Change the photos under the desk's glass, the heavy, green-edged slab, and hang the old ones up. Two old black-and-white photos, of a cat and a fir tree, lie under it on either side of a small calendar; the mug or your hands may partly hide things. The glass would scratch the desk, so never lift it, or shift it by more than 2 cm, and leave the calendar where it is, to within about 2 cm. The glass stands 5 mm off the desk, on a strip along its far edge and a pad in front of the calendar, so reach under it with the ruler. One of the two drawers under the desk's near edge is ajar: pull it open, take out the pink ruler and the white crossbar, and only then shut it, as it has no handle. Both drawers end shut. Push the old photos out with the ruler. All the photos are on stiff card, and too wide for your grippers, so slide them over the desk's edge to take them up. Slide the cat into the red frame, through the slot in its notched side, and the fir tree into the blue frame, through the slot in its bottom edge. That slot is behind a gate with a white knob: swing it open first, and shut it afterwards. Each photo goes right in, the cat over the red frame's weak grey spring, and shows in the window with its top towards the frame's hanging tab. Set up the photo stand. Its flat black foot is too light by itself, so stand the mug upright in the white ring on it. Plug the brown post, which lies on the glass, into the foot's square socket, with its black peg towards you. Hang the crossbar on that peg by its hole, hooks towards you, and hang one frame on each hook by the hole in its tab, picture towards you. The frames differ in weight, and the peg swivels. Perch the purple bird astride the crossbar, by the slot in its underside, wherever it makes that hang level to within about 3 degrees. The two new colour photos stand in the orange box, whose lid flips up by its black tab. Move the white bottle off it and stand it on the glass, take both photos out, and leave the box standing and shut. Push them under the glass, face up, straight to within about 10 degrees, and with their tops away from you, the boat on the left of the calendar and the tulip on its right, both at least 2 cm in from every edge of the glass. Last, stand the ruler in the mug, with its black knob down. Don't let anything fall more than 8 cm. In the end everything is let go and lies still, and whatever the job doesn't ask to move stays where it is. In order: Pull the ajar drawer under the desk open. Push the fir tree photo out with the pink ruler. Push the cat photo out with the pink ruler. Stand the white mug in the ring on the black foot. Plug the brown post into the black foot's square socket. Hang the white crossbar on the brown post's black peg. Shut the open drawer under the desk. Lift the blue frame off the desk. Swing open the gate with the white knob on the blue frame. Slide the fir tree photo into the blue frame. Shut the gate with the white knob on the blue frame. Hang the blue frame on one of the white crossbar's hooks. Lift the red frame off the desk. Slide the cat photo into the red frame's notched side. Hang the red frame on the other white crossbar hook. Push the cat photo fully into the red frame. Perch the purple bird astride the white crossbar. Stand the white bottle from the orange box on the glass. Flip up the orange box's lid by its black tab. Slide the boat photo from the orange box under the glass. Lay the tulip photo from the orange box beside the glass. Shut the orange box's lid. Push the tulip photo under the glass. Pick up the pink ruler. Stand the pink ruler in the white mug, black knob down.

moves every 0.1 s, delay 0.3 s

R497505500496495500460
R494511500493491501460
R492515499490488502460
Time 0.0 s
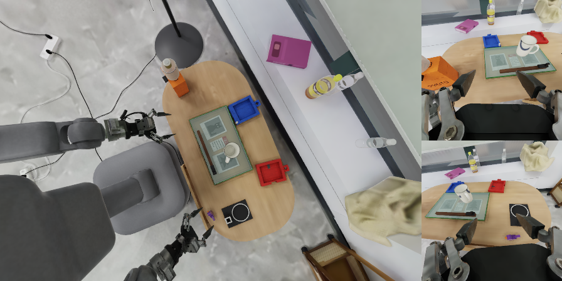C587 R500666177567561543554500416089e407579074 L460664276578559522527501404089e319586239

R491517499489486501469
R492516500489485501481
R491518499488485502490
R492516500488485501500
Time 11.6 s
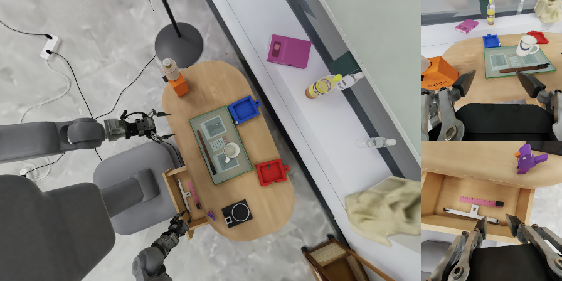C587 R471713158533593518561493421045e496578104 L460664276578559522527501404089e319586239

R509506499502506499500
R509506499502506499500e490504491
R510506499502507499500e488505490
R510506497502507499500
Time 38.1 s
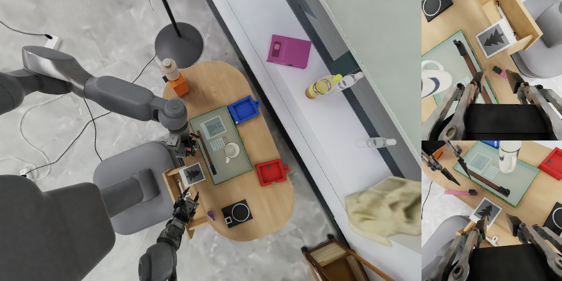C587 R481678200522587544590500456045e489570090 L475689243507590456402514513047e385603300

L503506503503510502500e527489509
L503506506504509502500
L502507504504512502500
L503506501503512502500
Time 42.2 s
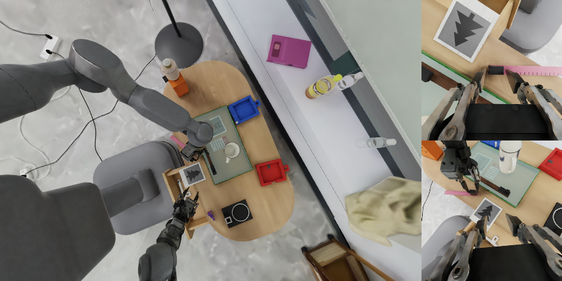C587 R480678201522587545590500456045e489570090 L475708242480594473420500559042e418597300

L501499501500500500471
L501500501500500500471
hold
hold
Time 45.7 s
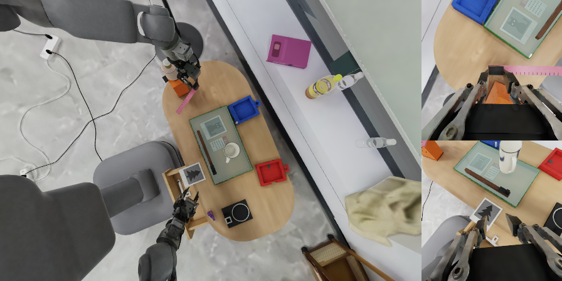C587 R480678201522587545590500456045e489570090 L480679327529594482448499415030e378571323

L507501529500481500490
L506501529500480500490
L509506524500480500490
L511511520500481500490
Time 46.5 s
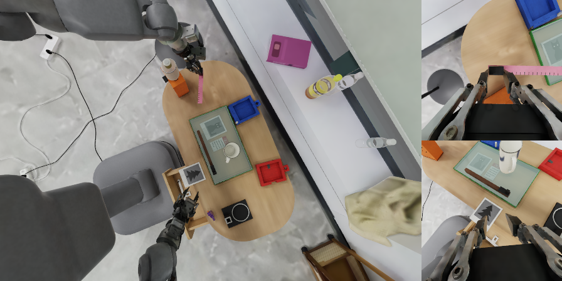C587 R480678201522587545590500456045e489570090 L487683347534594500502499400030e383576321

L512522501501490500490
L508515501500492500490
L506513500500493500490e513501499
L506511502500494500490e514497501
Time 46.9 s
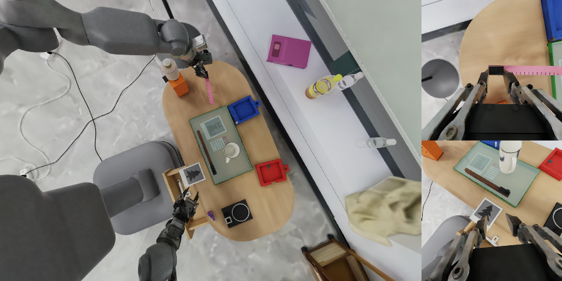C587 R480678201522587545590500456045e489570090 L493695348533594508523500403030e392582318

L505509502501497500490
L505506501500497500490
L504506501500496500490
L504505501500496500490
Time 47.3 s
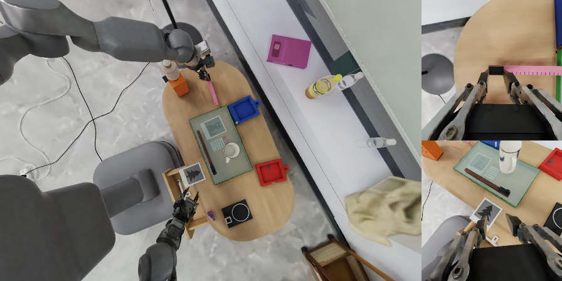C587 R480678201522587545590500456045e489570090 L495701348532594511532500405030e397584317

L505505500500497499490e510494502
L504506500500497500490e511492503
L501503504
L502499503
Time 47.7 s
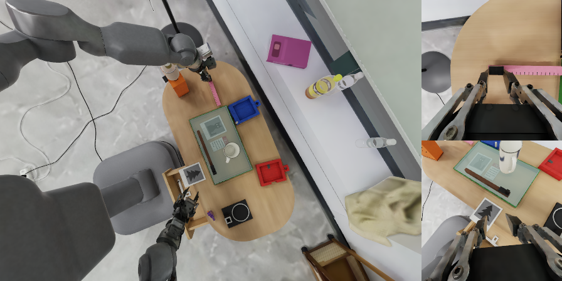C587 R480678201522587545590500456045e489570090 L497704348532594512537499407030e399586315

L502498501
L502498500
L502498500
L502498500
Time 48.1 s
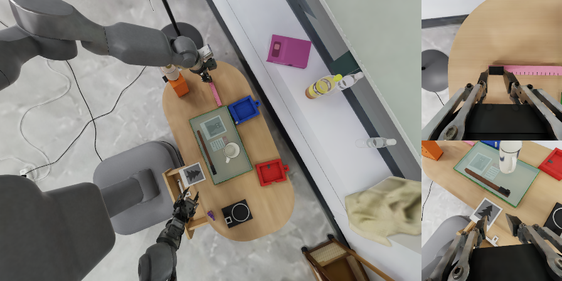C587 R480678201522587545590500456045e489570090 L497705348530594513539500408030e402584316

L502498500
L502498500
L502498500
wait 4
L500504500
L501508500
L501510499502500500490
L500509500
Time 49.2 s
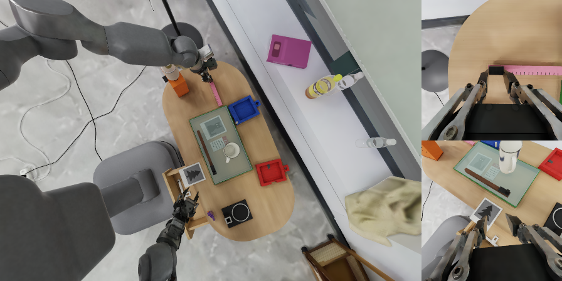C587 R480678201522587545590500456045e489570090 L498705348531594513539500408030e402584316

L500507496e507496501
L500505494e507494503
L500502498
L499502497
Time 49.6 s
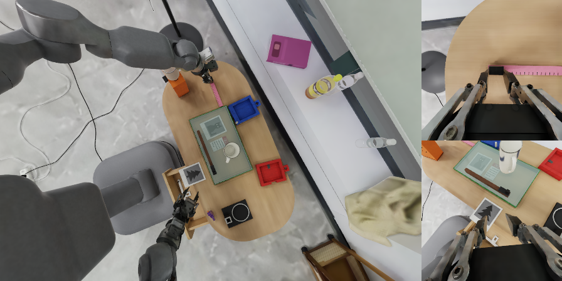C587 R480678201522587545590500456045e489570090 L499708347531594514539501408030e404585315

L499502494
L500502493
L499503495e503496502
L498503497e504496502
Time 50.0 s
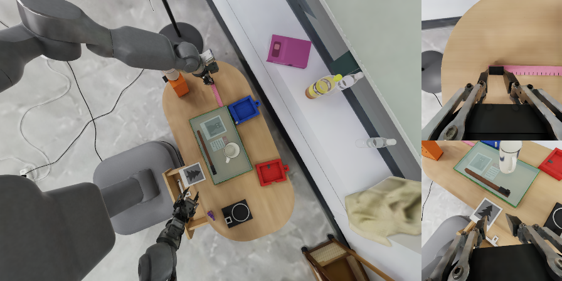C587 R480678201522587545590500456045e489570090 L500708346531594515539502408030e406584315

L498502501
L497502502
L497502501
L497502501
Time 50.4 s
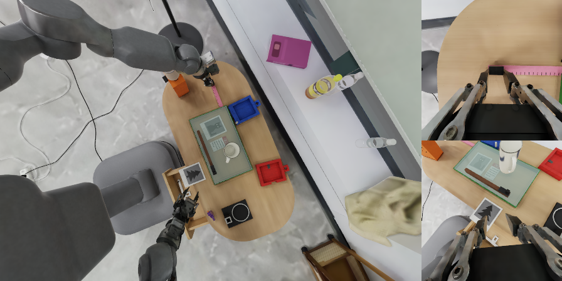C587 R480678201522587545590500456045e489570090 L500708344531594514539501408030e406583316

L497502501
L497502502
L497502502
L497501501
L497501501
L497502501
L497502501
L497502501
L497502501
L497502501
L498501501
L498501501
L498501501
L498501501
L498501501
L498501501
L498501501
L498501501
L498501501
L502501493
L505501484498500500490
L510500474
L514500465
L518500458498501498490
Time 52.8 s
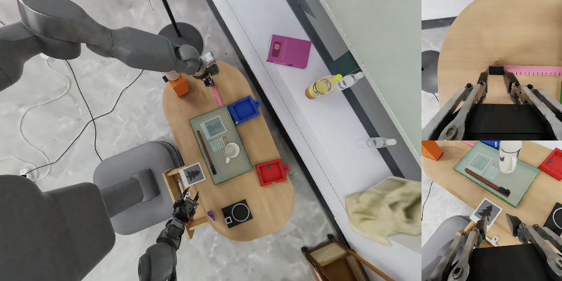C587 R480678201522587545590500456045e489570090 L500708344531594515539502408030e406583316

L519500458497501498490e510501497
L518500459497502499490e512500497
L517499460
L517499459
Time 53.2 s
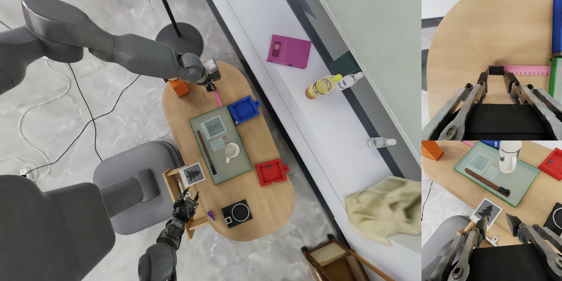C587 R480678201522587545590500456045e489570090 L503708336531594516541502409030e407585314

L515499462
L504499471
L494499478499500499490e496495505
L486498484e491492508
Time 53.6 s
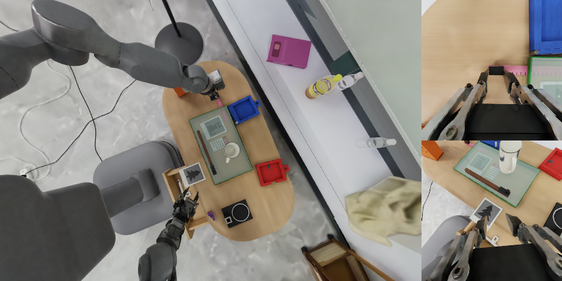C587 R480678201522587545590500456045e489570090 L508709324530594515539502408030e410585313

L482498485
L478499484
L475499482
L474499480
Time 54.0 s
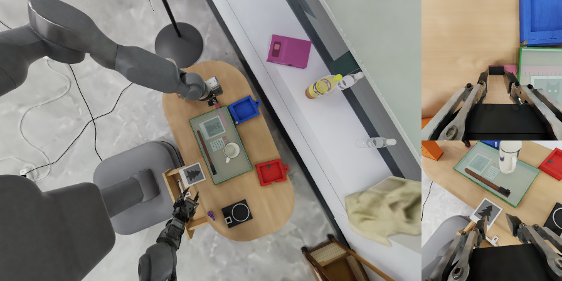C587 R480678201522587545590500456045e489570090 L504709318531594515540502408030e408584314

L473499479
L472499479
L472499480
L472499480
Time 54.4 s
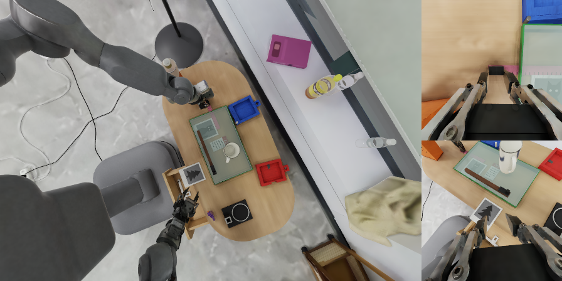C587 R480678201522587545590500456045e489570090 L493709314531594515540502408030e399583317

L472499480499500500490
L472499480
L472499479
L483499485
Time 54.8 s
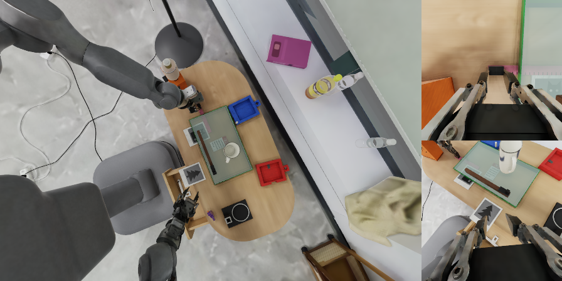C587 R480678201522587545590500456045e489570090 L481709309531594516540502408030e391581319

L486499487
L485499487
L483499487
L491499490
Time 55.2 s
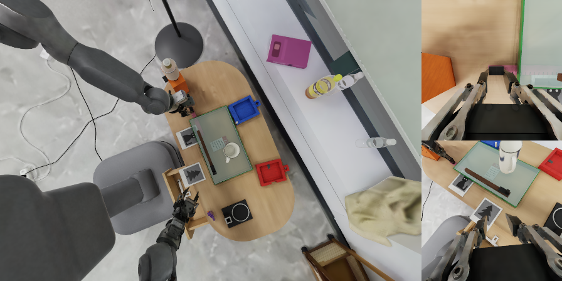C587 R480678201522587545590500456045e489570090 L471709304531594515540502408030e385579320

L493499491
L493499491
L492499491
L493499492
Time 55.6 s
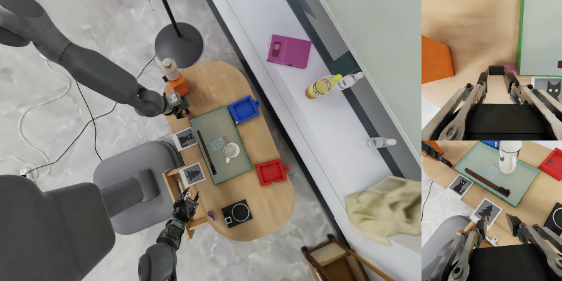C587 R480678201522587545590500456045e489570090 L466709301531594515540502408030e382578320

L494499493e493502498
L495499493e493502498
L494499493
L496499494
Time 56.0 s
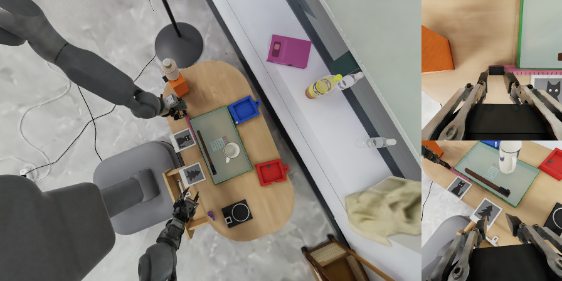C587 R480678201522587545590500456045e489570090 L462709299531594515540502408030e380577320

L499499496
L501499497
L501499497
L501499496
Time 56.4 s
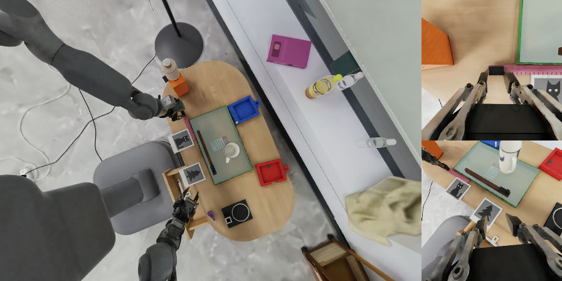C587 R480678201522587545590500456045e489570090 L460709298531594515540502408030e378577320

L501499496
L502499497
L502499497
L502499497
L502499497
L502499497
L502499497
L502499498
L502499499
L502499499
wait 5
L501495500
L500491500
L499478502
L499466503
L501460502501494499490
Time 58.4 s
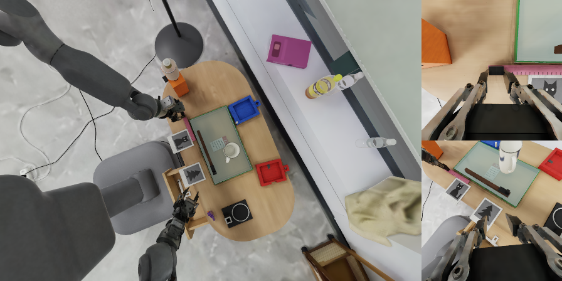C587 R480678201522587545590500456045e489570090 L460708297531594514539501408030e377576320

L499461501501488499490
L498464499500484499490
L497466501500482499490
L496476501500482499490
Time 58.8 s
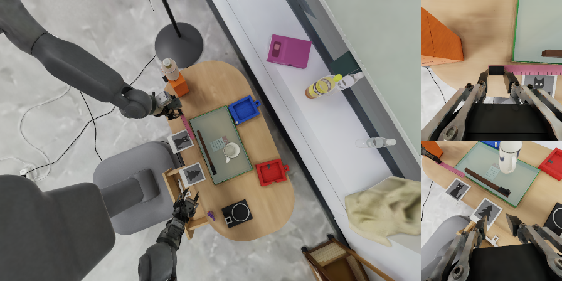C587 R480678201522587545590500456045e489570090 L458696298529594517546502411030e374571322

L495485502500482499490e494507496
L494495502500481499490e496512494
L495500500500481499490
L494502501500481500490
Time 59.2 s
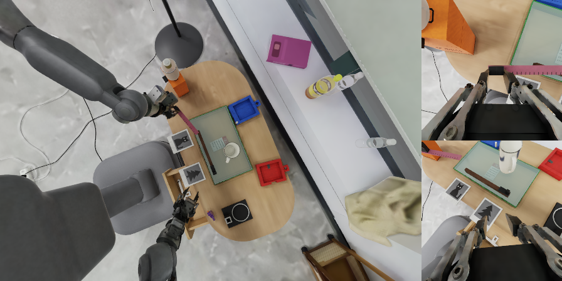C587 R480678201522587545590500456045e489570090 L456684298524594524567502426030e372569323

L494502502500481500490
L494502504500481500490
L493502504500481500490
L494502505501481500490
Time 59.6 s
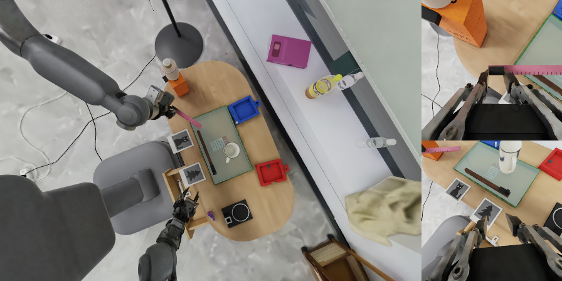C587 R480678201522587545590500456045e489570090 L453684298517594530585501447030e372574321

L493503504500481500490
L493503503500481500490
L493502505501481500490
L494503503500481500490
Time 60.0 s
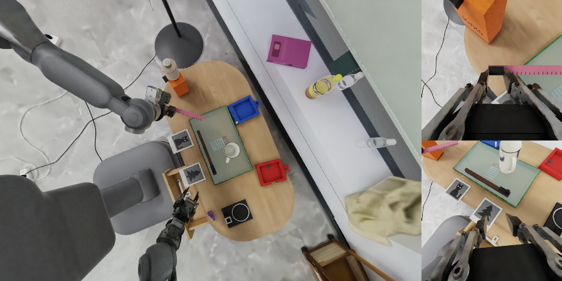C587 R480678201522587545590500456045e489570090 L451685299508594533596501473030e374578319

L493503504500480500490
L493502504500480500490
L493502503500481500490
L493508504501481500490
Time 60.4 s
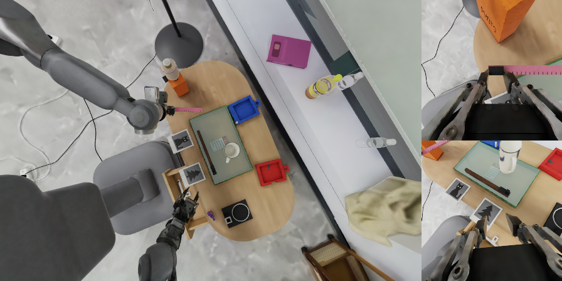C587 R480678201522587545590500456045e489570090 L448685299499594534600501500030e375582316

L492514504501481500490
L491525503500480501490
L492531504500481501490
L491523503500487501490
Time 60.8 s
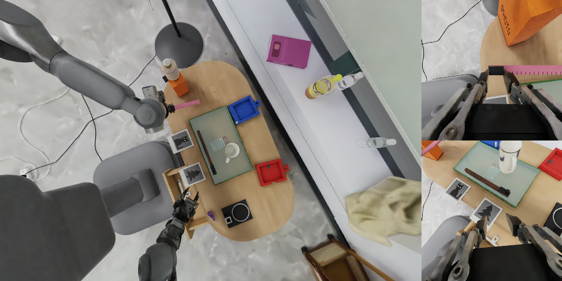C587 R480678201522587545590500456045e489570090 L445687300491594533596500528030e376587314

L491519504501491501490
L495518503501492501490
L494519500500492501490
L495515503500494501490
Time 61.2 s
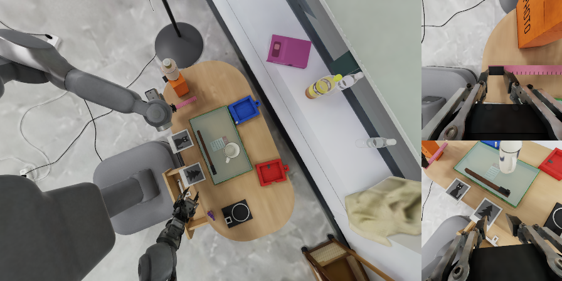C587 R480678201522587545590500456045e489570090 L444697300485594530589500546030e374597304

L496511502500496501490
L497509503
L498508502e495511485
L497508502e494512482
